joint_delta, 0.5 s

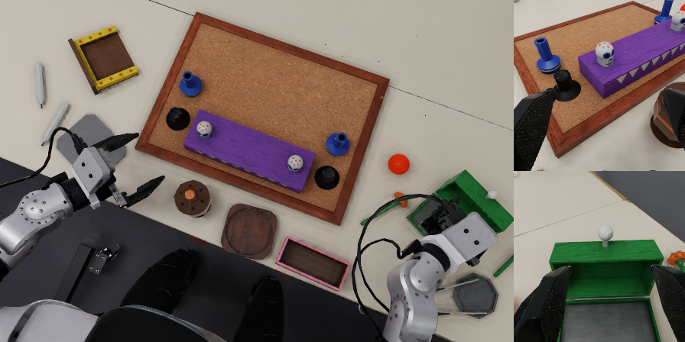R joints -18 -41 -6 -10 57 36 -42, 362 -327 103, 82 -45 -37, -48 -88 0, 61. L joints 26 67 3 -24 -53 -5 -18, 256 195 103, 80 -52 -31, -55 -83 -1, 80. Camera 147 -46 849, 21 8 -97, 37 -93 0

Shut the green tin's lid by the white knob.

R478486503540493492541501 L474437472546523466516501
